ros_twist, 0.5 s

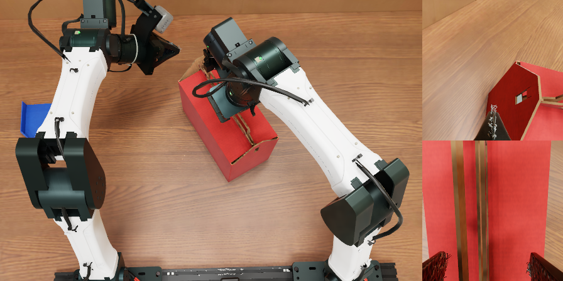R 361 -18 215, 23 11 -97, 47 -88 1, 58. L 490 106 218, 31 -77 -56, -81 -52 27, 0. Camera 29 36 910, 33 -1 -94, -3 -100 0

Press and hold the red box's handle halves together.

right_twist: {linear: {x: -0.004, y: -0.003, z: -0.026}, angular: {x: 0.01, y: -0.02, z: -0.01}}
right_gripper: {position: 0.021}
left_twist: {linear: {x: 0.000, y: 0.000, z: 0.000}, angular: {x: 0.00, y: 0.00, z: 0.00}}
left_gripper: {position: 0.000}
